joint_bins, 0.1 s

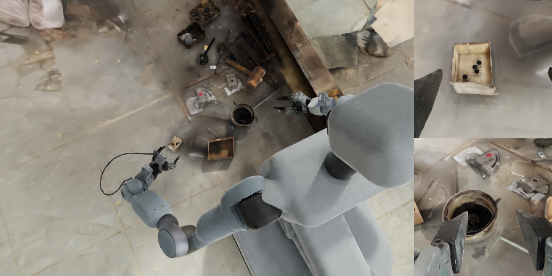R joints -104 49 29 119 15 -13 -24, 310 -151 236, 58 58 -58, 71 -71 0, 43. L joints 68 -46 -25 -51 -15 -28 67, 350 383 83, 40 -70 -59, -87 -50 0, 86. Camera 63 314 1439, 20 -8 -98, -44 -90 -1

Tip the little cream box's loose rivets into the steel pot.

128 128 128 128 128 128 128 110 128 128 128 128 128 128 128 214
